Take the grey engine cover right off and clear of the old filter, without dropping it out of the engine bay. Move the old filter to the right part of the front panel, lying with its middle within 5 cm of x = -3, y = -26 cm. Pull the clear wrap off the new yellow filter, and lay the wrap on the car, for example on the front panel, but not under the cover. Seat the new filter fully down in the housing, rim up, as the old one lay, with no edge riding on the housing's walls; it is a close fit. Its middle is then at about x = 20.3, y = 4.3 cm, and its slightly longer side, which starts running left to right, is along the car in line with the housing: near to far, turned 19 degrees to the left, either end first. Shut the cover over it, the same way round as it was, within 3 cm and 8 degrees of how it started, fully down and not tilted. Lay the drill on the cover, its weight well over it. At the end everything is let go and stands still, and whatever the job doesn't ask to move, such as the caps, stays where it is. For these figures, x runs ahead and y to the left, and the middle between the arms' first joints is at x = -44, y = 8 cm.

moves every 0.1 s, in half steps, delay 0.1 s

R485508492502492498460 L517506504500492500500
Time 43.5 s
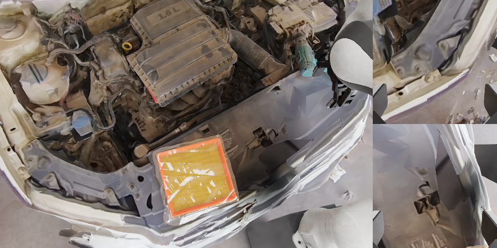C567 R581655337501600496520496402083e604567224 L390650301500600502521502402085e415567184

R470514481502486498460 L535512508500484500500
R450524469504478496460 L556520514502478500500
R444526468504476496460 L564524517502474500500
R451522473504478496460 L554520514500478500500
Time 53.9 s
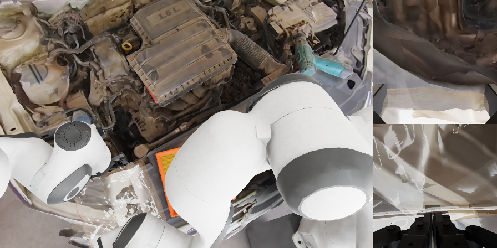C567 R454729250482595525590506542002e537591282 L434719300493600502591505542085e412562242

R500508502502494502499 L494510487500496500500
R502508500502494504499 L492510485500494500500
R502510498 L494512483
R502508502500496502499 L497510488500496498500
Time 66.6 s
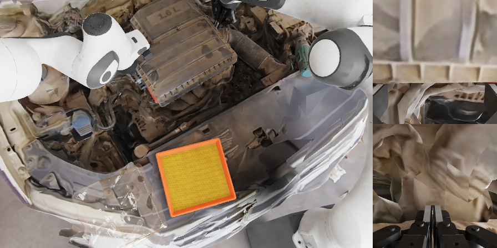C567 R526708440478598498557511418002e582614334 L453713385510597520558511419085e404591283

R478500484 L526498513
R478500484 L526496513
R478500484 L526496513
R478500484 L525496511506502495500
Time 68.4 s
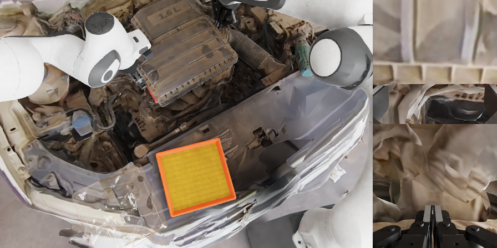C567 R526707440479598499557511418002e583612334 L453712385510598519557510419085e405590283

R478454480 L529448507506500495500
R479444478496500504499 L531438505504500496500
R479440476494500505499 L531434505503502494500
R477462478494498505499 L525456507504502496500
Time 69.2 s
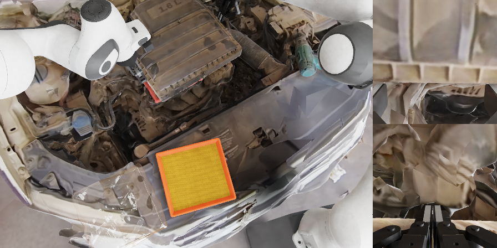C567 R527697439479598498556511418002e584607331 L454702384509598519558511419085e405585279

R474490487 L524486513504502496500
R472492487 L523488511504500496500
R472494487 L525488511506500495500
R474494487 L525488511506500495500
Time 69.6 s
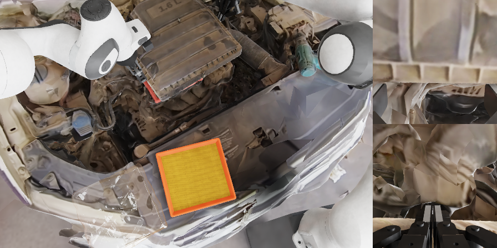C567 R527696439479598498557510418002e584607331 L454701384509598519558510419085e405585279

R474494485 L526488513506502495500
R474494485 L524488513506502495500
R474494485 L524488513506502495500
R474494485 L524488513506502495500
R480480480496502504499 L522472514504504496500
R485464476496506504499 L522456516504508496500
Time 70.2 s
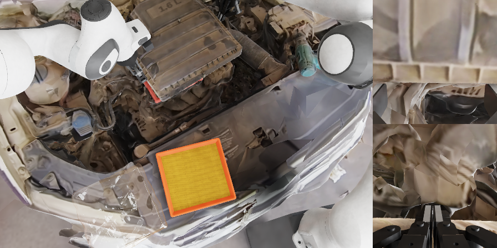C567 R528696439480598498556510418002e584605330 L454701384509598519557511419085e405584277

R464462452497504506499 L503454492504508496500
R442472434497502506499 L482466466504506496500
R429488428 L474482453503504494500
R432492435 L477484458505502493500
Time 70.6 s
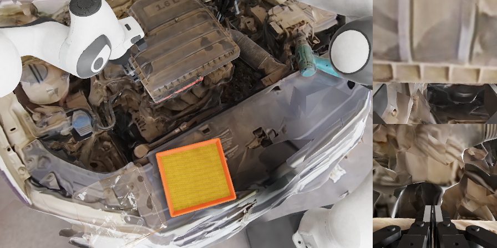C567 R522691430479598498554510416002e584598326 L447696378509598518554510417085e403579272

R437490439 L483484460503502494500
R430494433 L478488452504500496500
R444494450 L491490471506502495500
R446492452 L491490473506502495500
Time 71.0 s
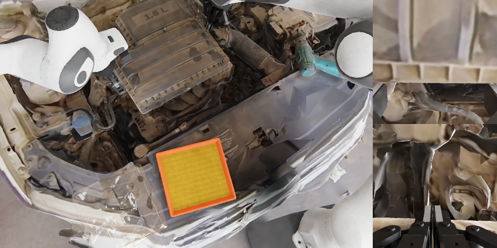C567 R514691420479598498554510416002e582592322 L439695368509598518555510417085e401573263

R444492446 L490488469503502494500
R428494432 L472488453
R440492450 L484488470506502497500
R448492454 L493490473506502495500
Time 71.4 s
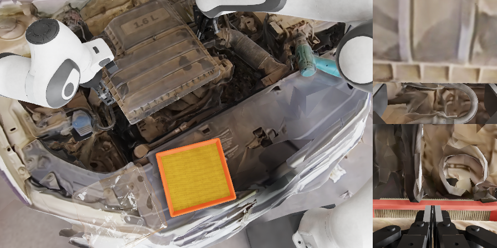C567 R506691411479598498554510416002e580589319 L431695359510598518555510417085e401568256

R446492450 L490490469506502495500
R428494432 L470490451
R442492448 L482490470
R451492455 L493490475
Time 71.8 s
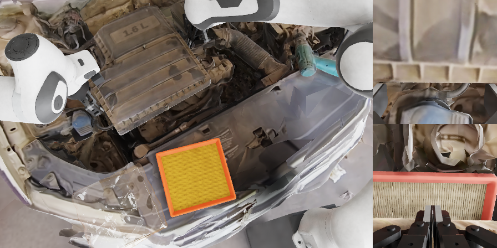C567 R498691403479598497554510416002e577586315 L423695350510598518555510417085e404564247

R448492452498498504499 L491490471
R428492432 L468492451504500498500
R442490446 L482492468
R451490455 L491492475
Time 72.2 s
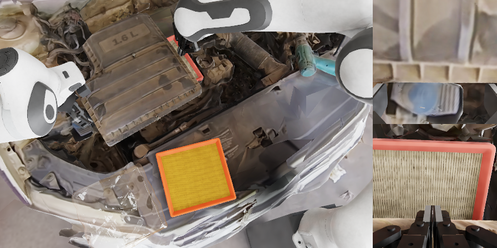C567 R490691394478598497554509417002e575584313 L416695341510598518556510417085e409562240

R446494450 L487492471
R426494430 L466492451
R444492446 L482492468
R453490455 L491492477
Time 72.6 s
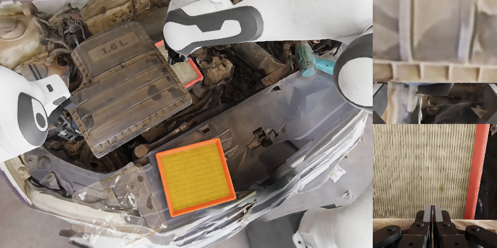C567 R482691385478598497554509416002e571583310 L408694332511598519556510417085e415561232

R448492452 L489492473
R426492430 L466492451
R442490448 L482492470
R451492457498498502499 L491494477502502498500
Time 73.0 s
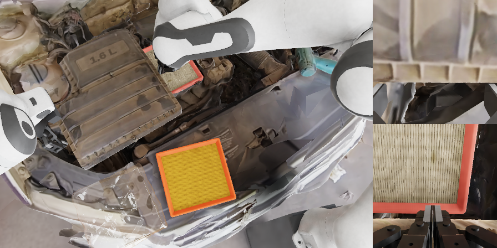C567 R474691377479598497554509417002e568582308 L400694323510598519556510418085e419560226

R446496454 L487496473
R426498430 L466498451500500498500
R442494448 L482496470
R451508461496498504499 L492504481498502496500
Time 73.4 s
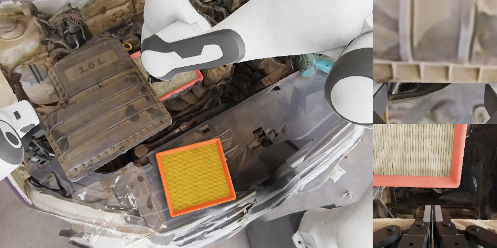C567 R467692368479598495555508417002e565583307 L393695314510598518557509418085e420560223

R447520462494498503499 L486512483497502494500
R427530442492498503499 L466522464495502494500
R441514456 L479514478
R457514473494500503499 L495516494496502498500
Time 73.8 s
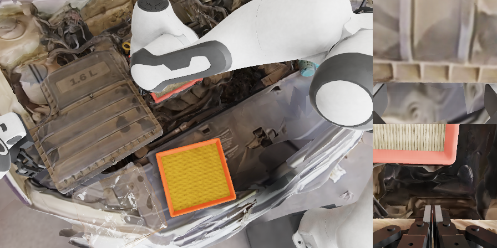C567 R459699362480598492555504417002e560588308 L386699307512598515557505418085e418560224

R459522478492500503499 L500522500494502497500
R450534467492498501499 L489532491494502497500
R450524469494498503499 L487524495496502496500
R466510482 L502516504
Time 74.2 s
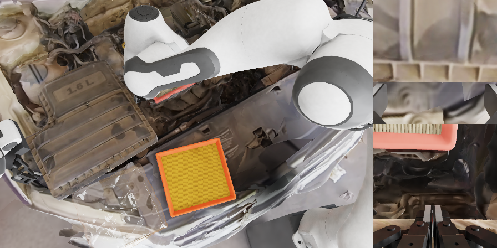C567 R455706359482598488556500417002e557591310 L382705304513599511557501418085e414560228

R474506487 L513514509
R476512485496500504499 L513516509
R474510485 L511514509
R474504487 L511512509500502498500
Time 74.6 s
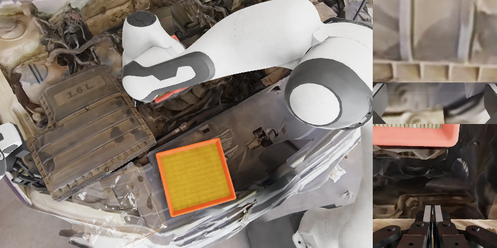C567 R455710359482597486556498417002e556594311 L382708304514599510557500418085e410560232

R474498487 L511508511
R476496487 L513506511
R477496489 L514504513
R477496489 L515504510
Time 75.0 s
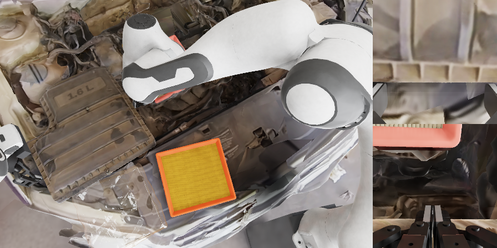C567 R455711359482597486556498417002e555595312 L381710304514599509557500418085e408560233

R477498489 L513506511
R476498487 L513506511
R476494487 L513502511
R479492488 L515500510
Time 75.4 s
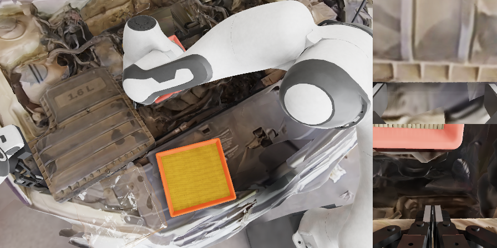C567 R454712359482597486556499417002e555596312 L381711304514599510557500418085e407561234

R478490486 L515500510
R478490486 L515500510
R478490486 L515500510
R478490486 L515500508
R478490486 L515500508
R478490486 L515500508
R487490495 L506500501
R496490502 L497500494
R503488506 L491496491
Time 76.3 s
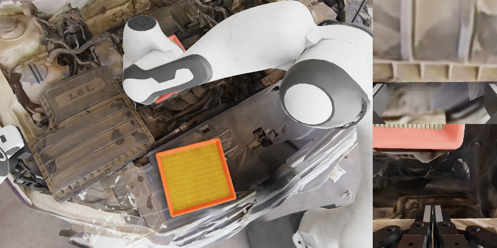C567 R454712359480597486556499417002e555595312 L381711303514599509556500417085e407560234

R511488507 L486492487
R513474505 L489474489
R506458499 L495458493
R506428501 L500430500
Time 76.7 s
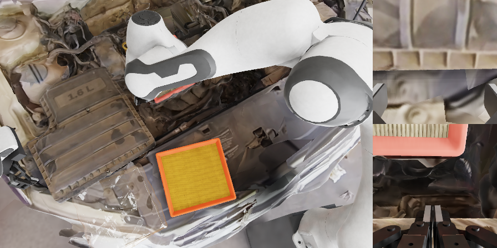C567 R455705361480597486556500417002e558592311 L379705302515598510556500417085e413560227

R513412507 L504416502
R526434519 L523434522
R533462526498500502499 L541464540
R531486527498500504499 L548486553502500500500
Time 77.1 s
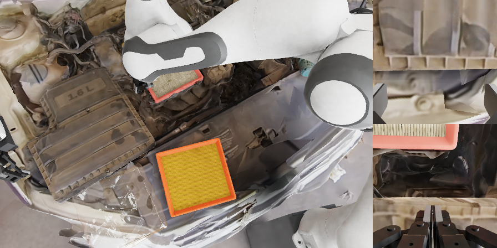C567 R460693365479597486555500417002e562587309 L385693308515598510556500417085e421560220

R531488529 L544492553
R531486527500500504499 L544494551502500502500
R533492526500500504499 L552500554
R524498517 L531500539502500502500
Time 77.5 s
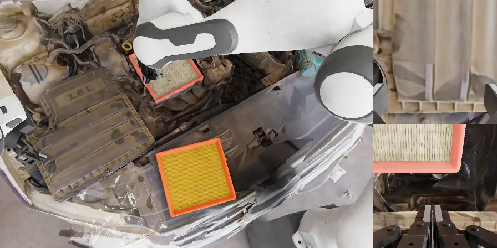C567 R466692371477596486555501416002e565586310 L394692317514598511555501417085e419560223

R522496520500500504499 L528500537
R525492521 L535502540502500500500
R536492532500500504499 L553500556502502500500
R527496523 L533498541
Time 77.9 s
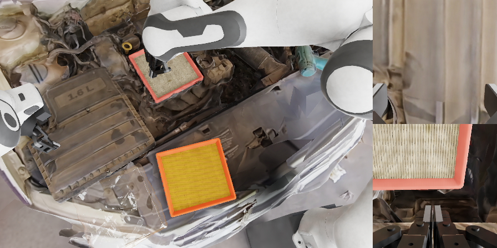C567 R473691378475596487554503416002e569585311 L403691327515598512554502416085e417560228

R520496518500500504499 L528500535502500502500
R522496520 L537502542
R536496532500500504499 L553502558504500502500
R527498523 L535502540
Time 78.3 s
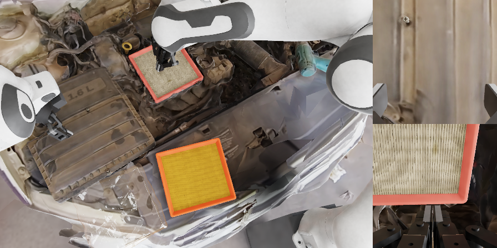C567 R478690383473595487554504416002e571585312 L411691336514598514554504416085e413561234

R520498518500500504499 L526504535
R521498522 L537504540
R534498534500500504499 L553502558502500500500
R527500525 L535504540
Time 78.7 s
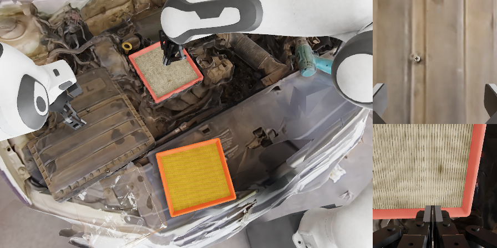C567 R484690389471595488553505416002e574585313 L419691345514598514554505416085e409562241

R518500520498500504499 L528504535502500502500
R519502522 L537504542
R532502537500500504499 L555504558504500500500
R525502525 L535506540
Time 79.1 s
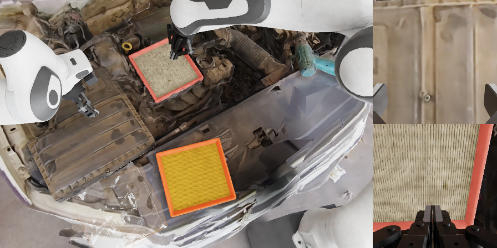C567 R489690395469594488553506415002e576586315 L427692353514598516553506415085e404565248

R518502520 L526506537
R521500522500500504499 L537506542502502502500
R534502536 L555506558
R527504527 L535508538
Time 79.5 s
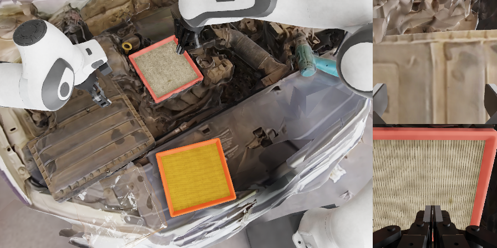C567 R494690400467594488552507415002e578587317 L435693361514598517552507415085e402568255

R519504522500500502499 L526506537
R517502524 L535504542502500502500
R532504533500500504499 L552508552
R525506525 L537508538
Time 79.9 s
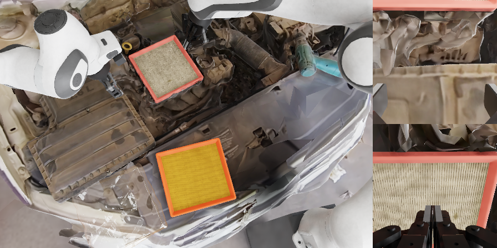C567 R500692406466593488551508415002e580589319 L443694370514597518552508415085e402573264

R516504516 L521504530502500502500
R510500513500500502499 L519502526
R514500517 L527504527
R516502516 L523506524
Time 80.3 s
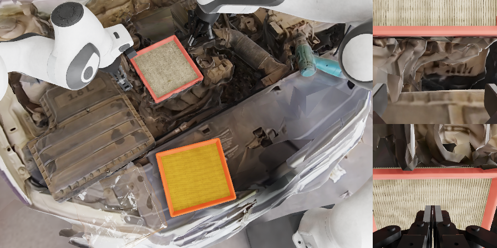C567 R502692409465593489551509414002e582590321 L448695375513597519551510415085e403576268

R509502511 L512504519
R505500507500498502499 L510502515
R507500505 L512502513
R507502505 L510502513
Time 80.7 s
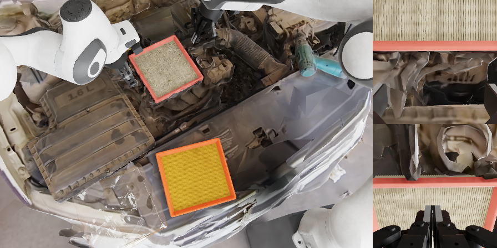C567 R504692411464593488551509415002e583591322 L450695378513597519551509415085e404578271

R505500506 L509502511
R505500507 L511504511502500500500
R505500506 L509504507
R504502502 L505502506
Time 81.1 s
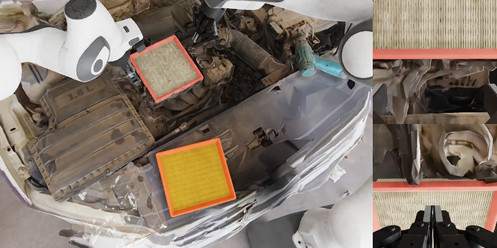C567 R505692412464592488551509415002e583592322 L452696380513597519551510415085e404579273

hold
hold
hold
hold
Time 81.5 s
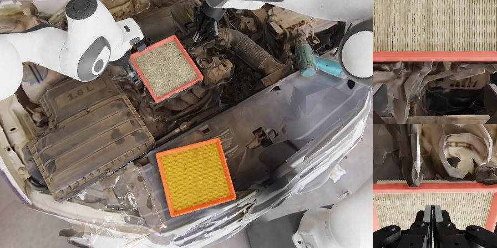C567 R505692412464592488552509415002e583593323 L452696380513597519551510415085e404580274

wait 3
R500522502 L502522500
R498546504500500502499 L504542502
R495570509 L502566504
R495576509 L499570508
R497542508 L497542508
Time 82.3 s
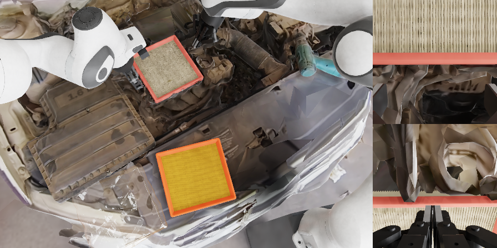C567 R505706412463592488552510415002e583597326 L452709381513597519551510415085e405585278

R495532507 L499532508
R495534507 L499532506
R494542503 L500538504
R492536503 L505532506
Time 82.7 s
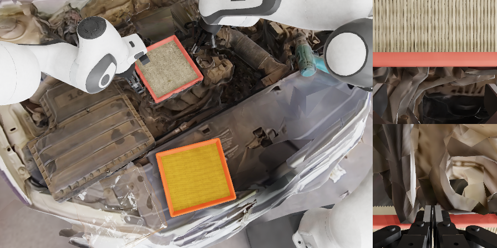C567 R504713413463592488552510415002e581601328 L452716381513597519551510415085e406589282

R492510501 L505510507
R492502501 L505502507
R492504497 L509504505
R489504495 L511502507
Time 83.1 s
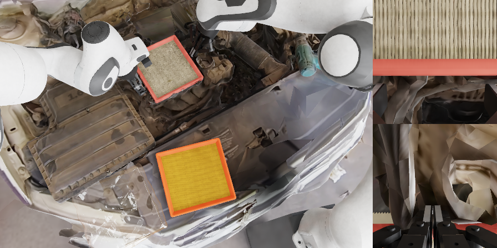C567 R502714412463592488552510415002e580603329 L454717383513597520551510415085e407591284

R485502492 L513498511
R481502488 L515498510
R478502486 L515500510
R474502485 L517498512
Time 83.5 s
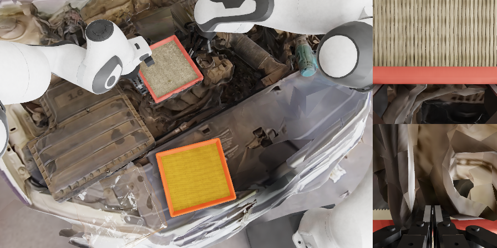C567 R501714412464592489552510415002e580602328 L454717383512598518552510415085e407592284

R476502485 L517498510
R476502485 L517498508
R476496485 L517492508
R478490484 L517486508
